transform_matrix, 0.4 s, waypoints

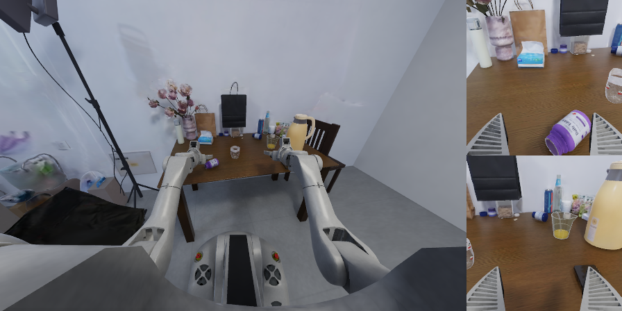R 522 -247 157, 92 -2 -39, -2 -100 1, 119. L 516 234 130, 90 1 -44, 0 -100 -2, 119. Base. Camera -239 26 575, 86 0 -50, 0 -100 0
right matrix: 0.392 -0.023 0.920 0.522 -0.004 -1.000 -0.024 -0.247 0.920 0.006 -0.392 0.157; gripper: 0.119
left matrix: 0.438 -0.001 0.899 0.516 -0.019 -1.000 0.008 0.234 0.899 -0.021 -0.438 0.130; gripper: 0.119
base: 0.000 0.000 0.000

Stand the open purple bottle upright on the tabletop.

right matrix: 0.393 -0.023 0.919 0.522 -0.004 -1.000 -0.024 -0.247 0.920 0.006 -0.393 0.157; gripper: 0.120
left matrix: 0.439 -0.001 0.899 0.516 -0.019 -1.000 0.008 0.234 0.898 -0.021 -0.439 0.130
base: 0.018 0.004 -0.037
